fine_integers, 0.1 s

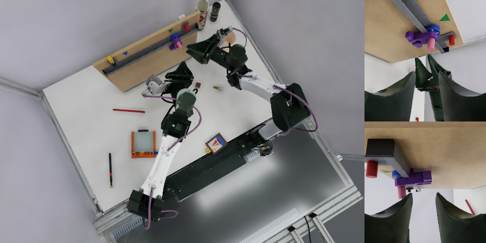R 489 -169 240, 88 48 2, 2 2 -100, 35. L 416 -77 302, 96 -23 -15, 1 -51 86, 36. Camera 166 55 958, 10 -6 -99, -49 -87 1
48878,-16916,23986,-13820,8250,-8355,3474,41576,-7736,30169,17656,7704,13152,3573

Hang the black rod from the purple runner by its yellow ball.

48833,-17023,23605,-13923,8372,-8279,3478,43070,-2904,28159,18143,8918,13298,3546
